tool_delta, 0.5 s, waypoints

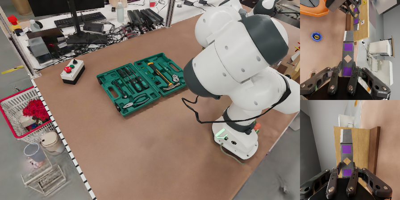R 846 564 878, 73 30 -62, -22 95 20, 44. L 560 509 697, 65 73 -20, 58 -65 -49, 44. Camera 757, 6 76 64, 100 -8 0

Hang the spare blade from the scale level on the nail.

R503501515508501499460 L500500500500500500459
